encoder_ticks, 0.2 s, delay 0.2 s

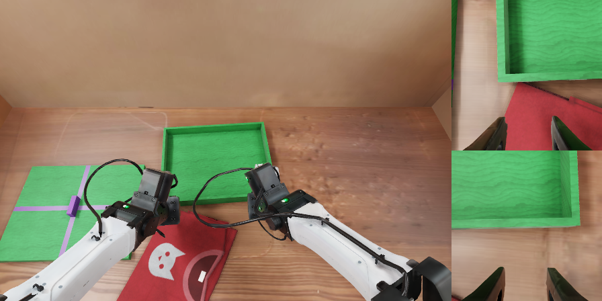R joints 30 95 59 -28 12 23, 353 -100 85, 47 1 -88, 5 -100 1, 29. L joints -20 88 51 -27 -10 -19, 338 165 89, 47 0 -88, 4 -100 2, 33. Camera 62 5 783, 55 0 -83, -1 -100 0
2384,3130,2721,1728,2187,2307,29,1819,3045,2627,1742,1937,1834,33

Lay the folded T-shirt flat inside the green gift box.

2383,3112,2717,1726,2180,2306,30,1810,3048,2629,1746,1917,1827,34
